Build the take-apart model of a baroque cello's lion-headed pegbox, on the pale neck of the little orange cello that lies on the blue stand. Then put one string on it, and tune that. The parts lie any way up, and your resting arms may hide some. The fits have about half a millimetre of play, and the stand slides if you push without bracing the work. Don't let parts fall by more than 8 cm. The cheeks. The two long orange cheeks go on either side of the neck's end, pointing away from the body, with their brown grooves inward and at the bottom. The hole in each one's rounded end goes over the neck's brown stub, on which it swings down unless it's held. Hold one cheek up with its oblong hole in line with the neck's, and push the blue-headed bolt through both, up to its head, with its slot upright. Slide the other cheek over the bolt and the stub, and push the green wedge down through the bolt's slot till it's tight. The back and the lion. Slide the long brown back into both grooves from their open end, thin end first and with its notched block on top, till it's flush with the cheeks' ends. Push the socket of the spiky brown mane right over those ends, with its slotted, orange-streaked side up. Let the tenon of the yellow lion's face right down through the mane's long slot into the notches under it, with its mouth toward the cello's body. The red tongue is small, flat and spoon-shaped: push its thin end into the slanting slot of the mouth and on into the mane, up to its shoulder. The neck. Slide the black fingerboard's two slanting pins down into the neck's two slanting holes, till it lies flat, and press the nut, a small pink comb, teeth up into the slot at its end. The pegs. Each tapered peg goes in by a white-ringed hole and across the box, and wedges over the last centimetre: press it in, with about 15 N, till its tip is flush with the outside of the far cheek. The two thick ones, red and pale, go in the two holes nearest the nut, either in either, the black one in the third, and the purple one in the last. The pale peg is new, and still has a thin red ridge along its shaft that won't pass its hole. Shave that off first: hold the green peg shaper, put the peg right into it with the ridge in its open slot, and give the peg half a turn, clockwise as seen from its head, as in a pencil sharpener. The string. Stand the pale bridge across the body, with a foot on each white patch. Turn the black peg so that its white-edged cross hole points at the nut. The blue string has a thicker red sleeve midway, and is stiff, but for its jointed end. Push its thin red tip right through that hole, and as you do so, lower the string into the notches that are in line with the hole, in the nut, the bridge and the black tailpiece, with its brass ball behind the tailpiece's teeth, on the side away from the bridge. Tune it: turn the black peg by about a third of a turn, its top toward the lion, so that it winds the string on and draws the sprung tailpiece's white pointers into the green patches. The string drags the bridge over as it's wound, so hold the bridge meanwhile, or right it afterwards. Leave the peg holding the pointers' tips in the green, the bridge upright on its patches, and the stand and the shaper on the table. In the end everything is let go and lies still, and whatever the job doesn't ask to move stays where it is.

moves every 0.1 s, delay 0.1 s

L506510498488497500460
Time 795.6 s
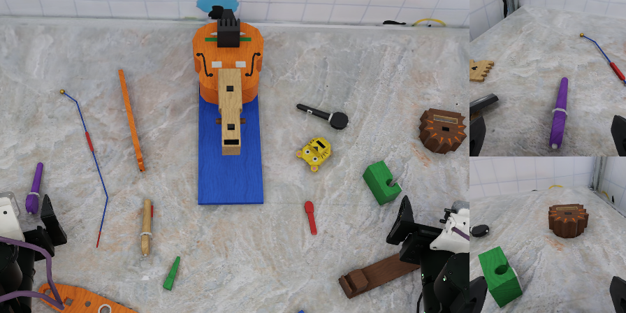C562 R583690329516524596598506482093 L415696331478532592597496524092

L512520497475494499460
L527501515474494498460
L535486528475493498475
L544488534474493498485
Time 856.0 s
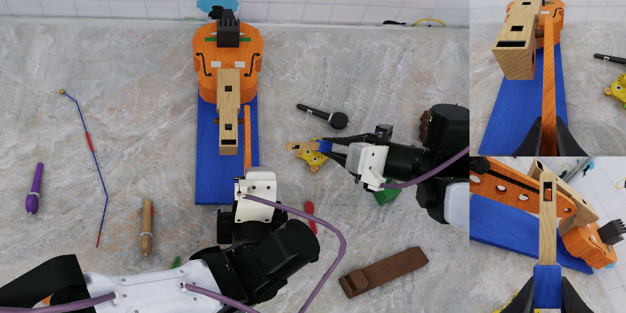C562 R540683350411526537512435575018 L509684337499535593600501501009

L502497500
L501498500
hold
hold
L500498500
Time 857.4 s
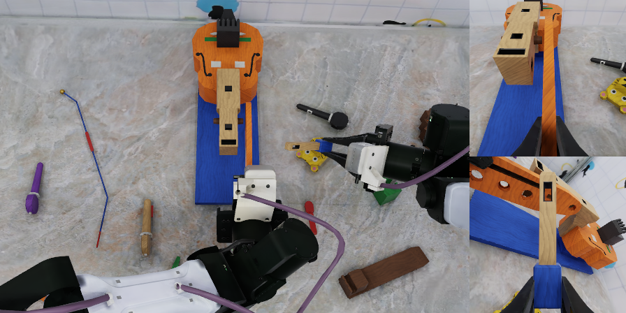C562 R540683350411526537512435575018 L509683336500535594600500500009

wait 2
L498500500
L497500500
L496500500
L497499500
L499498500
hold
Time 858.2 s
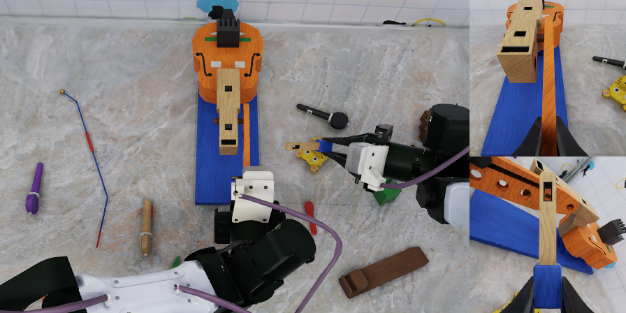C562 R540683350411526537512435575018 L508684336500535594600501500009

hold
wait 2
L499499501
L498500501
L498501501
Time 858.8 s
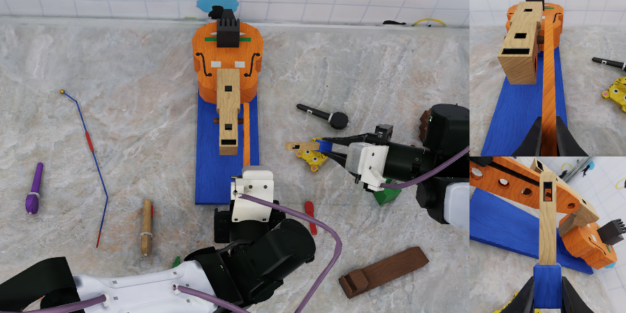C562 R540683350411526537512435575018 L508683336500535594600500500009

hold
L496501500
L494501500
L494501500
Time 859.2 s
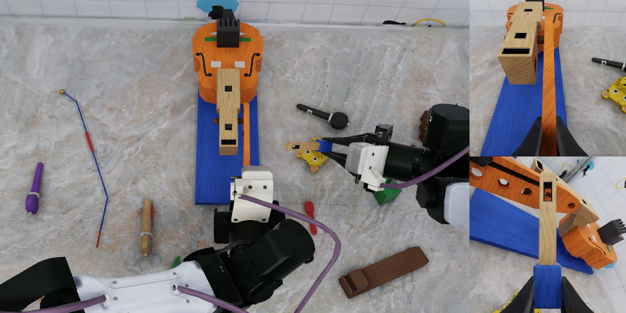C562 R540683350411526537512435575018 L508683336501534594600499499009

L495501501
L495502501
L495502501
L495502501
L495502501
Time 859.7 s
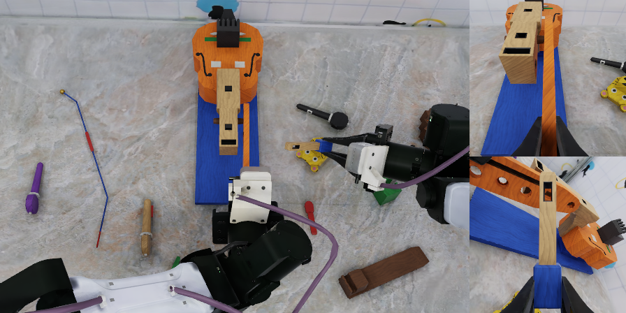C562 R540683350411526537512435575018 L508683336502534594600499499009

L495502501
L495502501
L496502501
L496501501
L496502501
L496502501
L496501501
L496501501
L496501501
L497501501
L497501500
L497501500
L497501500
L497501500
L497501500
L497501500
L497501500
L498501500
L498501500
L504500499500500500492
L509499497500501499492
L509499497
L509499498
L507499500500500500492
L505499503500499500492
L505499503
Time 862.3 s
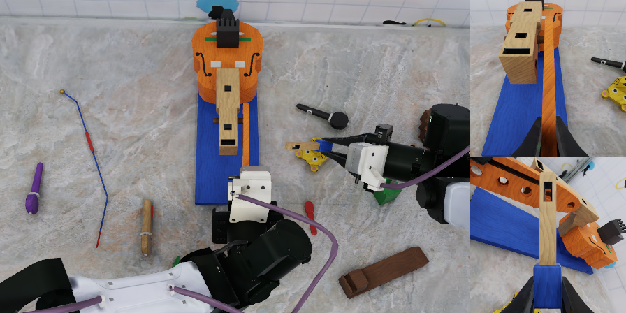C562 R540683350411526537512435575018 L508683336501535594600500499009

L506499502
L506500502
L505500502
L506500502
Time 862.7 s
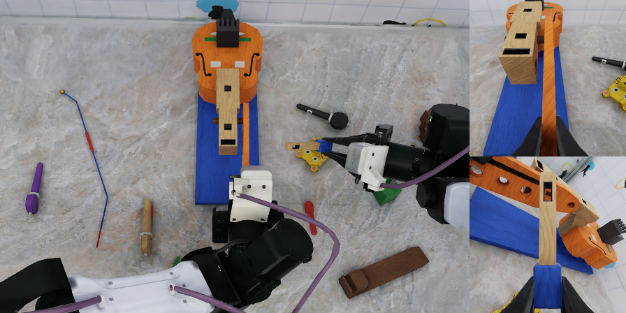C562 R540683350411526537512435575018 L508683336501535594600500499009

L506500502
L505500502
L505501502
L504501502
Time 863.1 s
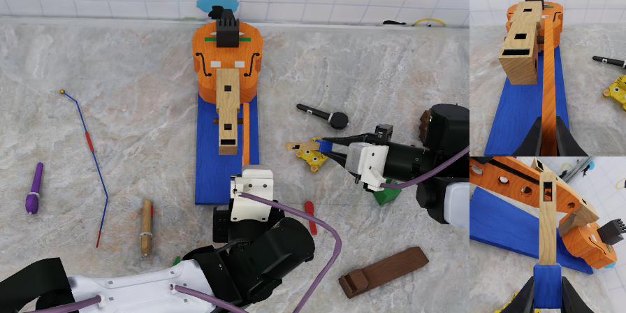C562 R540683350411526537512435575018 L508683336500535593600501499009

L504501501
L503501500
L503500500
L503500500
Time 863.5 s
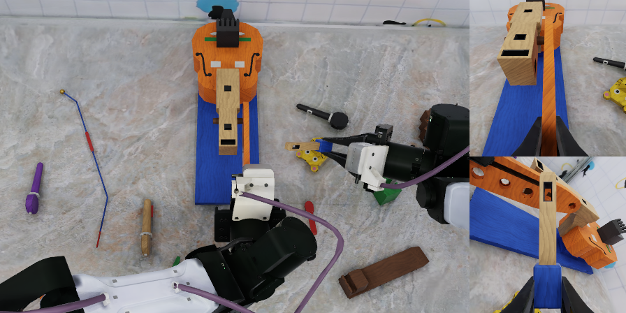C562 R540683350411526537512435575018 L508683337499535594600501500009

L503500500
L503500500
L502500500
L502500499
